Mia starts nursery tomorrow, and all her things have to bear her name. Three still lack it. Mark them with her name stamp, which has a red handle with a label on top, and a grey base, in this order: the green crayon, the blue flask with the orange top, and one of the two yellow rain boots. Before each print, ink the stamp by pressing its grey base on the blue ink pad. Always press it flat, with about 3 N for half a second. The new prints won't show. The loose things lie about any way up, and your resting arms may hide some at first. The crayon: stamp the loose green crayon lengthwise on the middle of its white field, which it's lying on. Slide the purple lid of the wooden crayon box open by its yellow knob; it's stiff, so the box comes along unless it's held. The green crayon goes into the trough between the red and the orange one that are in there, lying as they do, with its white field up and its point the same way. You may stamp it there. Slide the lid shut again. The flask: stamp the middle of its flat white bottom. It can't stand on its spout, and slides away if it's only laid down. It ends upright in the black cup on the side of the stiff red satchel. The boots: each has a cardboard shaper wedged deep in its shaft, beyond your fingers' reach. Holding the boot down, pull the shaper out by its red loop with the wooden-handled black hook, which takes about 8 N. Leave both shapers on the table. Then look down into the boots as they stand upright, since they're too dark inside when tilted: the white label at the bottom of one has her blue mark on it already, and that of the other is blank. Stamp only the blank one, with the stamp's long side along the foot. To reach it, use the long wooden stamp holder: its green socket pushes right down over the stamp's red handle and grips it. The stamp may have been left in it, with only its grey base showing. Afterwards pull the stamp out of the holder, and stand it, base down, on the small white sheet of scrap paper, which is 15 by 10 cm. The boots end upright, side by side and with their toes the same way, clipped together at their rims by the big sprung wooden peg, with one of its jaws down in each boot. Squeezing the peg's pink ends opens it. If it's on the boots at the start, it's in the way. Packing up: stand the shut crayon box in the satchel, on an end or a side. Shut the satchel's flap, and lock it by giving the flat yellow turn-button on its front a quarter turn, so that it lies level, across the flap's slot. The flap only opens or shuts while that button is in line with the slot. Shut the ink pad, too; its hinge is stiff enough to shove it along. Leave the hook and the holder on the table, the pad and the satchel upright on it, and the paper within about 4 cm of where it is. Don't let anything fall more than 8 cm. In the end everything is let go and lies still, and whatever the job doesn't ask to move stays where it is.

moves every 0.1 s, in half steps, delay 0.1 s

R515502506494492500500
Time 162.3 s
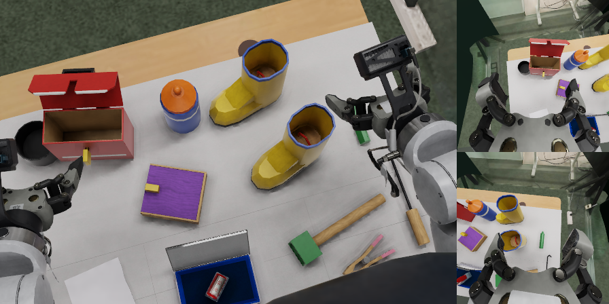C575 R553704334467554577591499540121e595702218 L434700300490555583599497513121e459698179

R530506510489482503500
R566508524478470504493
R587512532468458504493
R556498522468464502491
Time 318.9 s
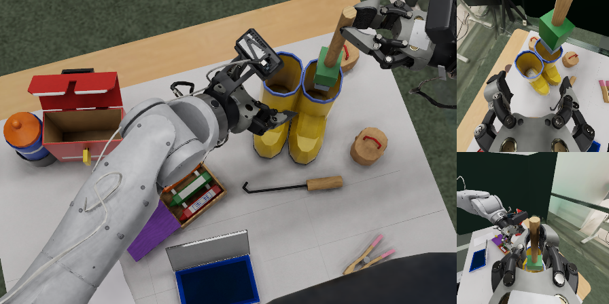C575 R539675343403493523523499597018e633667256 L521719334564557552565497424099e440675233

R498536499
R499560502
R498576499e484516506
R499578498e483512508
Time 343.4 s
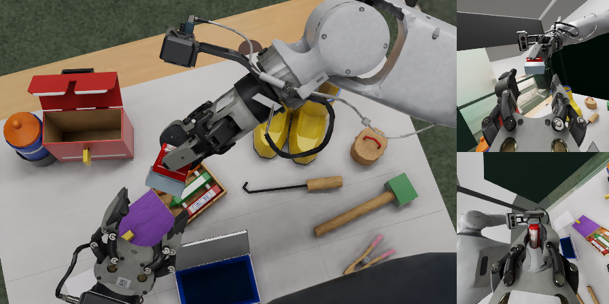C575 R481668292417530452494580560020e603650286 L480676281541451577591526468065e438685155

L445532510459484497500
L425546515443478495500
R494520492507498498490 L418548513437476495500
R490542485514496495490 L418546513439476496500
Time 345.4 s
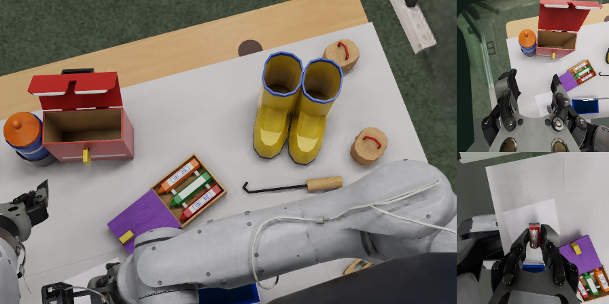C575 R447747252447584486480504598020e554670274 L427709291493576564599497515065e418679176

R487512486504496499490
R496504493
R499500496
R499500496
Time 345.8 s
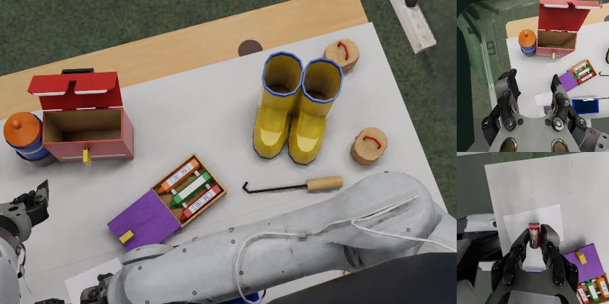C575 R444750249448585487477501597020e550671271 L427709291493576564599497515065e418679176

R499500496
R499500496
hold
R499500496
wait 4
R498504499501500504490
R496508499499500510490
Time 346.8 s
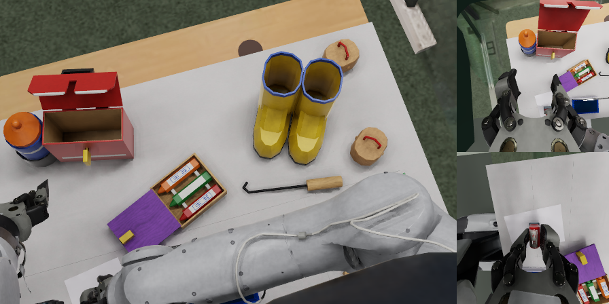C575 R444750249448584487477501597020e550671271 L427709291493576564599497515065e418679176

R500514500498502506490
R504518501
R502512501
R501508498
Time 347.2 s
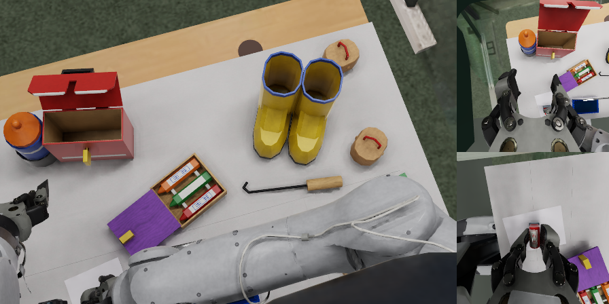C575 R444752249445582487478500598020e551672270 L427709291493576564599497515065e418679176

R498504499501500502522
R500502500501500502522
R502500501500500500519
hold
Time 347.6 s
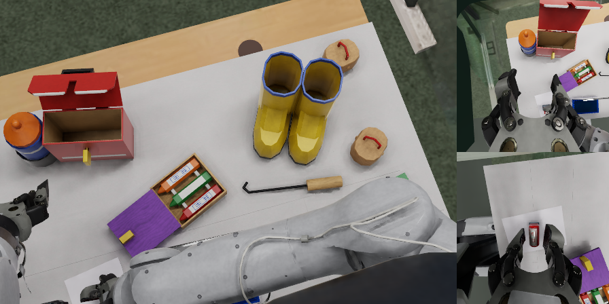C575 R444753249444582488478500598039e551673270 L427709291493576564599497515065e418679176

hold
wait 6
R508486502
R518474503
R547454511498500506500
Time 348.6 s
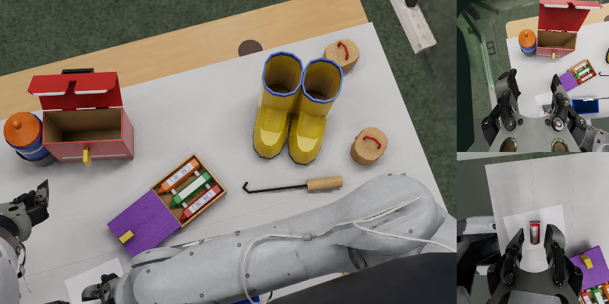C575 R445751249445582487478500597042e554672272 L427709291493576564599497515065e418679176

R575444514495502511500
R608464522490506520500
R627486521486506527500
R643506525484508529500e693520491
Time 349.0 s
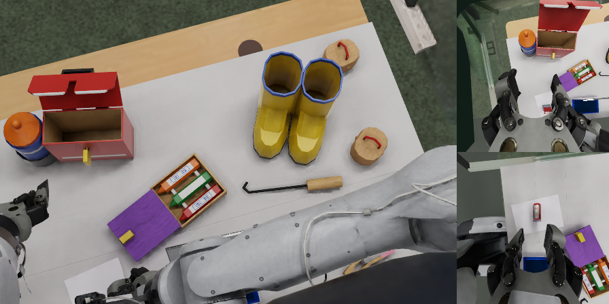C575 R459741250435574484478502598042e573671278 L427709291493576564599497515065e418679176

R644508525482510528500e690512467
R642506535478516527500
R639504545477518525500
R638506555477518525500
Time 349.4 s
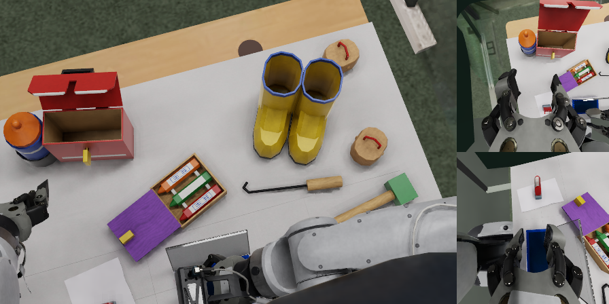C575 R485740256419554479483511598042e607671274 L427709291493576564599497515065e418679176

R636508556477518525500
R625510572475516524500e578478449
R614508581473512524500e548490461
R563504596475502516500
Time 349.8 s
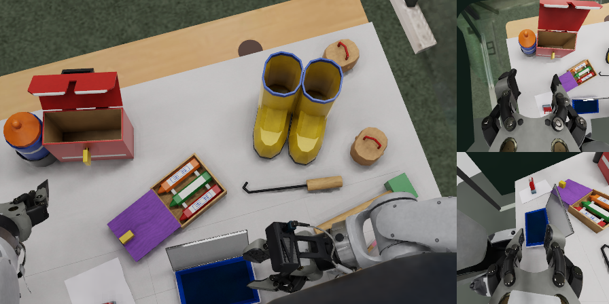C575 R510738267408532478487527595042e625666266 L427709291493576564599497515065e418679176

R518506594479490509500
R486494575489488509500
R486498550496494505500
R492502521
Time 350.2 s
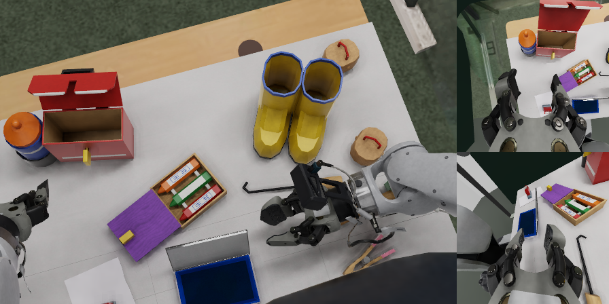C575 R514739282407521470480538590042e621668269 L427709291493576564599497515065e418679176

R496502507
hold
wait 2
R494502498
R487504496
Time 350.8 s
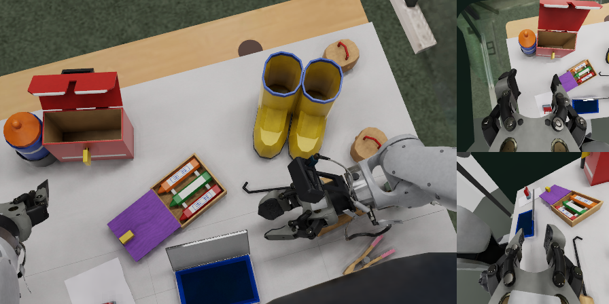C575 R513739283407521469479538590042e618669270 L427709291493576564599497515065e418679176

R475508491
R466512487
R461512483498498499500
R459512482e469510514
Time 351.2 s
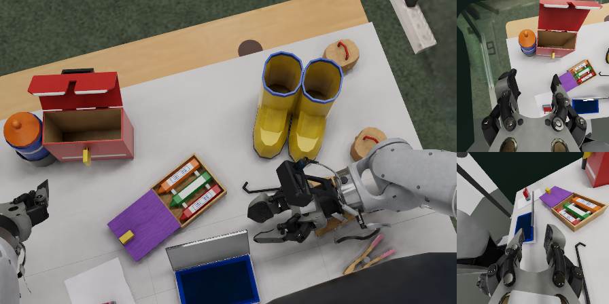C575 R508740282407521469479538590042e616670271 L427709291493576564599497515065e418679176

R464510486e472506513
R470508488
R481506493
R489506495
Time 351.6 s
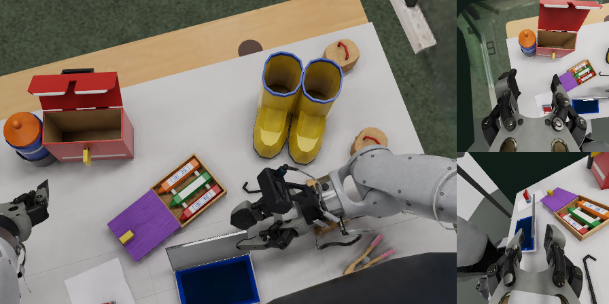C575 R501741279407520469478539590042e611672272 L427709291493576564599497515065e418679176

R497506497500500500460
R499504498500500500460
R501504498500500500471
R500504500498500499491
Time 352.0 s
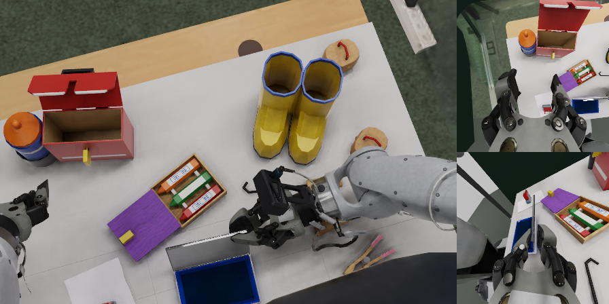C575 R501741279407520469478539590006e610672272 L427709291493576564599497515065e418679176

hold
R502504499
R502504499
R502504499
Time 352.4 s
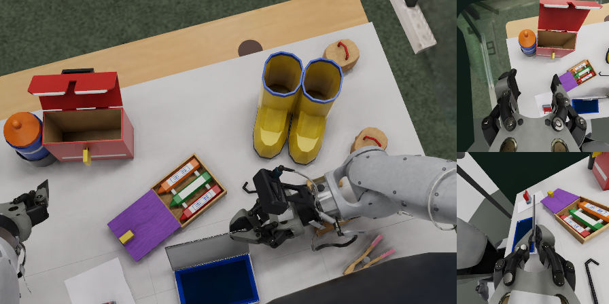C575 R501741279407520468478539589002e610672272 L427709291493576564599497515065e418679176

R502504499
R502504499
R502504499
R502504499
R502504499
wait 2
R504502495508500500499
R505500491516500500499
R507500481532500505499
R509498474543500508499
R512500470547502509499
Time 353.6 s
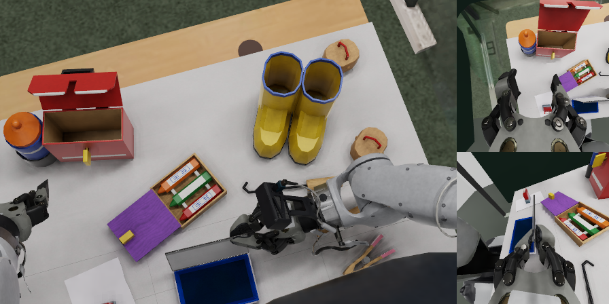C575 R501740276406522472477523595002e614671271 L427709291493576564599497515065e418679176

R515502469545500508499
R515506469545500508499
R513508468545500508499
R513510468545500508499
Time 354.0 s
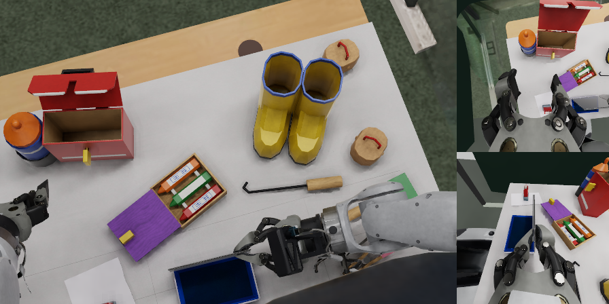C575 R502739271405523480477487596002e619671268 L427709291493576564599497515065e418679176

R513512468545500508499
R512514472537500508499e513514475
R509512475529500506499e510514478
R505510483520502503499
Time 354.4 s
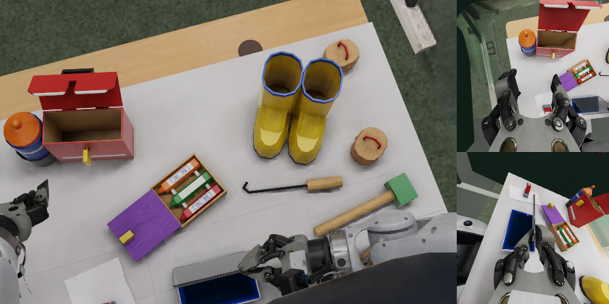C575 R504740265403521487479456587002e622672264 L427709291493576564599497515065e418679176

R504508487512500501499
R504506493504500501521
R503504497500500500521
R501502498500500500516
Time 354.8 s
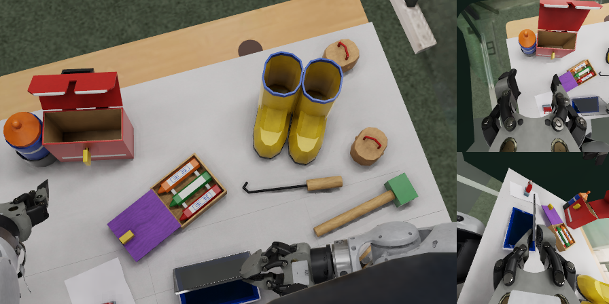C575 R505742263403521489480450584019e623673262 L427709291493576564599497515065e418679176

R498496501
R498496501
R498496501
R498496501
R498496501
R498496501
R498496499
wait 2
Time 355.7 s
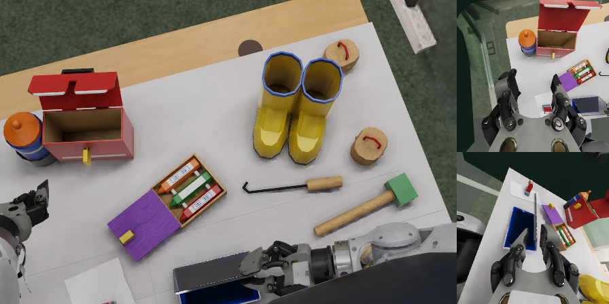C575 R505742263403521489480449584022e623673262 L427709291493576564599497515065e418679176

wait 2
R516496502
R532492505
R558492522495504495500
R577490536491508489500
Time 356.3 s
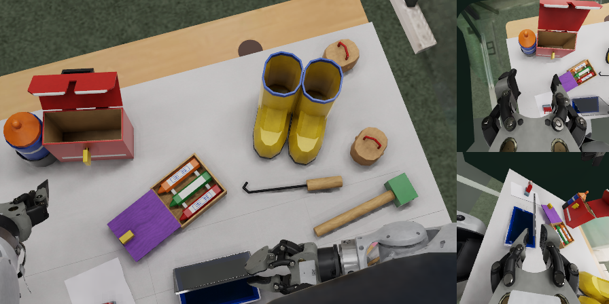C575 R510740264403521489480451585022e626670262 L427709291493576564599497515065e418679176

R564496570483518479494
R541502592476524468494
R488490582477516463489
R448478560481506457492
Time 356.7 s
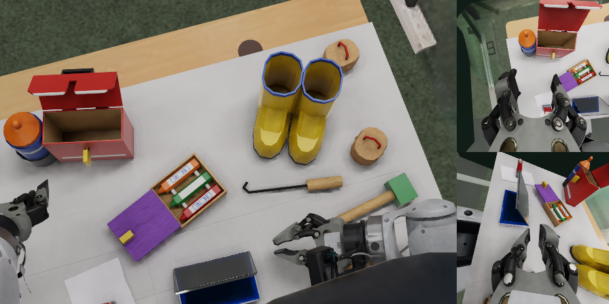C575 R519742277407538497483467593015e631663262 L427709291493576564599497515065e418679176

R413466522482498460495
R400466495482496460500e430524549
R405478453481496464500e425536539
R412484428483498472500
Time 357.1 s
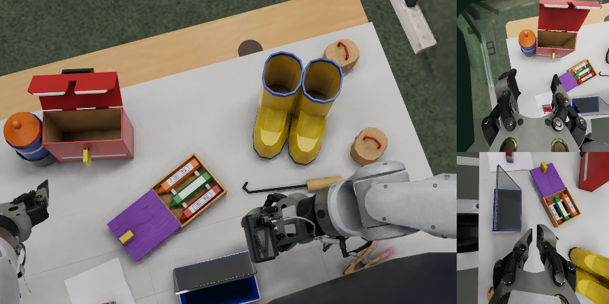C575 R505740281425565491478488597008e623664270 L427709291493576564599497515065e418679176

R438500416485498479493
R455506423490498485493
R483516435494498492500
R500522440
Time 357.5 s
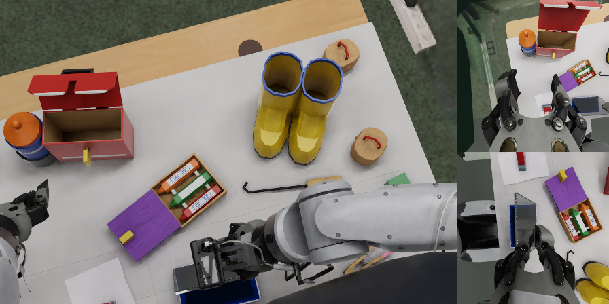C575 R494740268435574485477499597000e611670274 L427709291493576564599497515065e418679176

R512530449
R511534451
R512540458
R511544461
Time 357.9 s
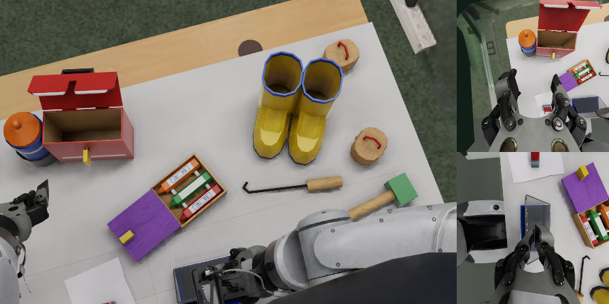C575 R495745259435574485476499597000e611673271 L427709291493576564599497515065e418679176

R507540473e500524479
R505532481e499520481
R503522488
R502514492
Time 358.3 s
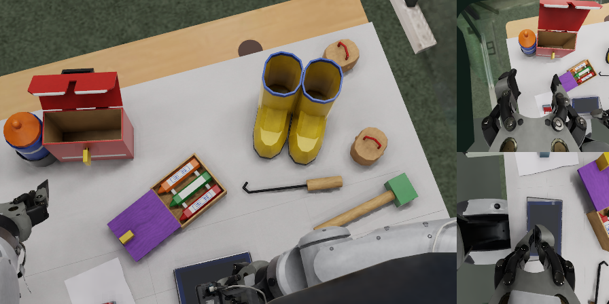C575 R496752254435574484476500597000e611677268 L427709291493576564599497515065e418679176

R502508494
R501506496
R501504498
R502504499
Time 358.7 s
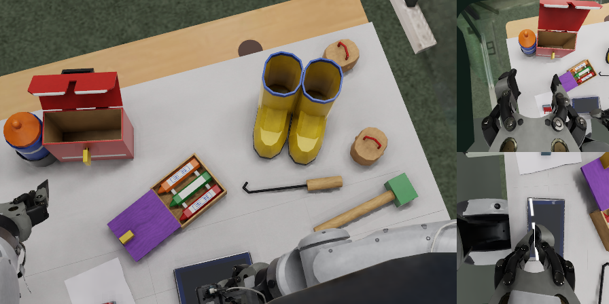C575 R496753254435574484476500597000e610677268 L427709291493576564599497515065e418679176

R503502497
R503502497
R503504497
R502504499
R501502498
R502502499
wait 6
R501506498
R501510498
R501512498
R499510498
R499510498
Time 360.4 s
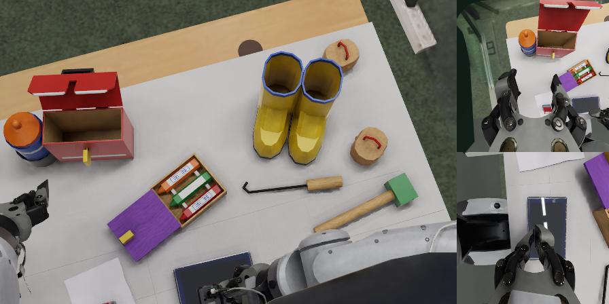C575 R496754253435575484476500597000e610677268 L427709291493576564599497515065e418679176

R499510498
R501510498
R502514499
R500500500500500500500
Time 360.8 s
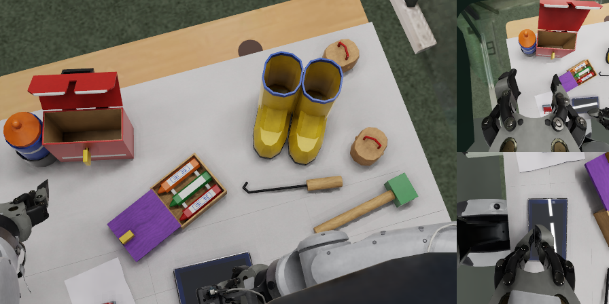C575 R496755253434574484476500597000e610678267 L427709291493576564599497515065e418679176

R500500500
hold
hold
hold
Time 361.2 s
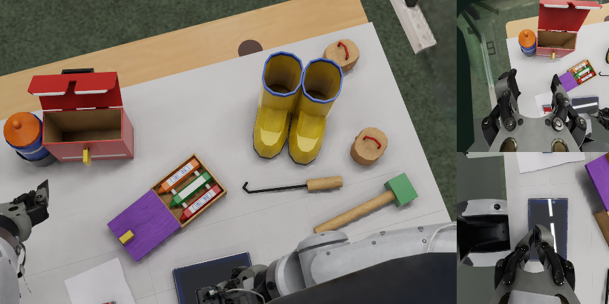C575 R495755253434574484476500597000e610678267 L427709291493576564599497515065e418679175

R499486502 L510514492502510499500
R499470502 L518528486504522499500
R499444525502502501500 L536560468507542496489
R501430548502506499500 L547580459512558493489
R506456597504510495500 L548596445510560492484
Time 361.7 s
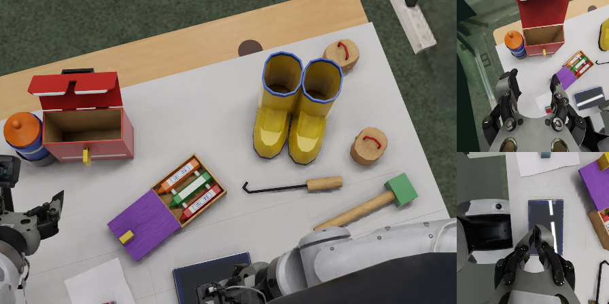C575 R496749255436575484477501597000e611676269 L433716289511571569599495490059e418677169

R509488631502514492500 L546596446510560494490
R513508655503518488500 L547596449510562494486
R512506653505516489500e482494514 L547596451512562495490
R509504648505516489500e473500513 L540582459509552496488
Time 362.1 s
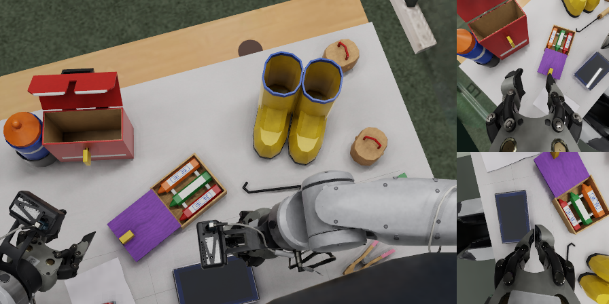C575 R499747279440579490486502599000e610671273 L444733278546563563583494445041e417673163

R509504646503518488500 L536568468507544496493
R508504627503514490500 L526542482507530496494
R505500611502512492500 L513528489503516497500e480490528
R503500573501508496500 L507512496502508499500e474478520
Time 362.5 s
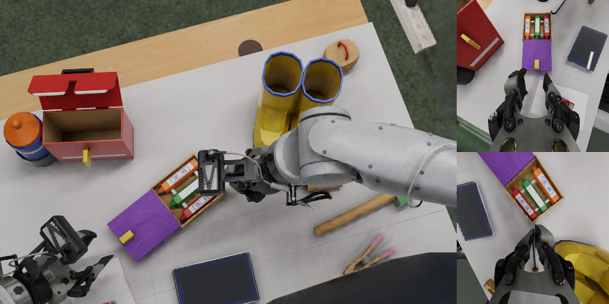C575 R502749308447585498497501600000e604670276 L451745272564557551564496424030e416675168

R499498548502506499500 L501506496
R497498520 L500502500
R496496507
R496496501
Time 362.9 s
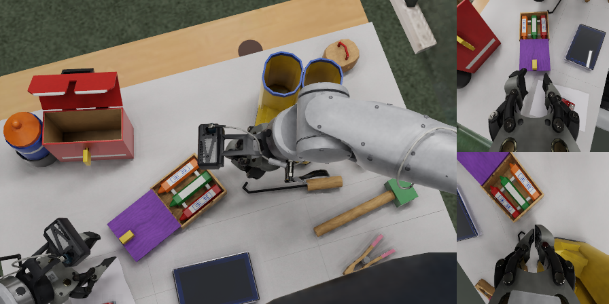C575 R502749313448585500500500600000e602669278 L451746272564558550563496423030e413673170

R498496501
R498496501
R498496501
R498496501
R498496501
R498498501
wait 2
R494506500 L503502503
R489514501 L509506505
R480534499 L516514511
R472550496 L520518516e496504524
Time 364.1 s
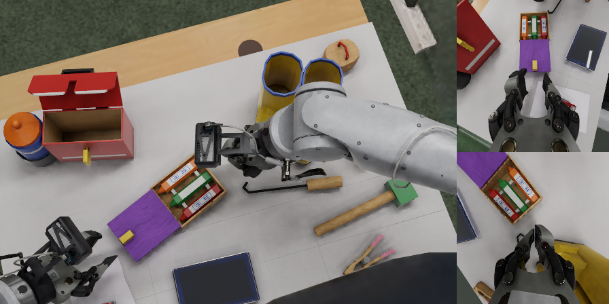C575 R501750314447585500500500600000e600670278 L452747273565558550563497422030e414674171

R471550492 L522520518e494502528
R475540491 L522518517
R482524491 L519518516
R489510489 L519514516498500499500
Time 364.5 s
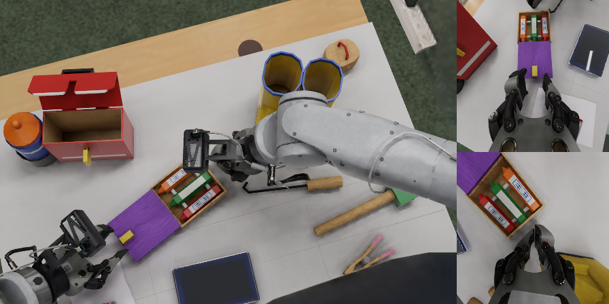C575 R495758314447585500500500600000e593673278 L457751276565558550563497422030e414675175

R494504492 L512510510
R499504496 L509504507e492496512
R501502498 L503504503500498500470e490492508
R501502498 L498502501499500502470
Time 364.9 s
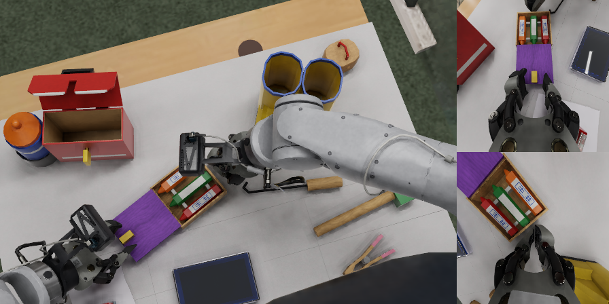C575 R494758313447585500500500600000e592674277 L459753278564558550563496423018e415677178

L500500500500500500482
L500498500500500500489
L500500500500500500489
L500500500500500500489
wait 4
L507498504
L512498510
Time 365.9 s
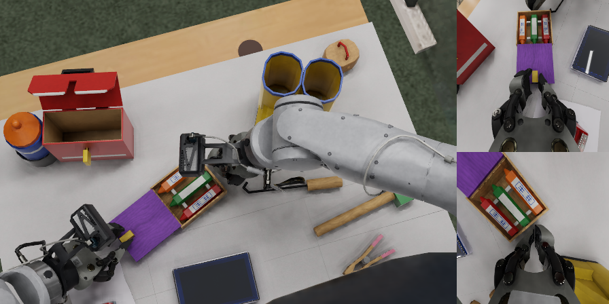C575 R494759313447585500500500600000e592674277 L459753278564559550563496423011e414676178

L527498522
L539498532
L544498535
L544498535
